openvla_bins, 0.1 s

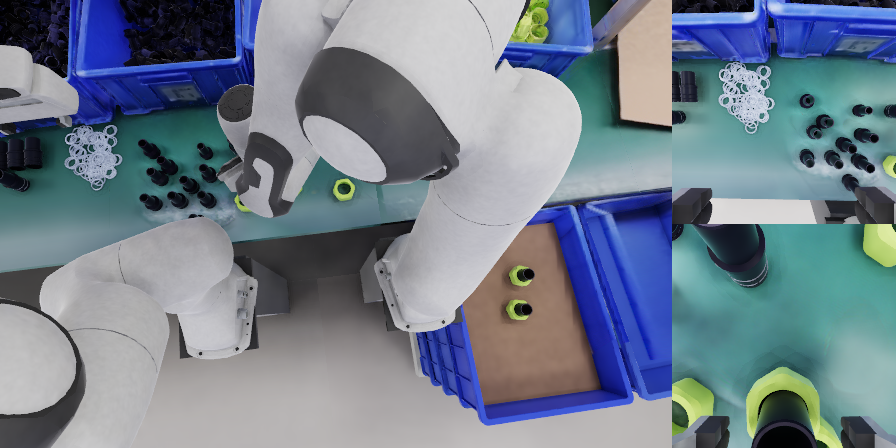R -151 -126 852, 1 23 97, 82 -56 12, 62. L -501 -167 615, 0 23 97, 99 -14 4, 78. Camera 865, 0 -23 -97

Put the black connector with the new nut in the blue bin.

128 128 128 128 128 128 202 128 128 128 128 128 128 255
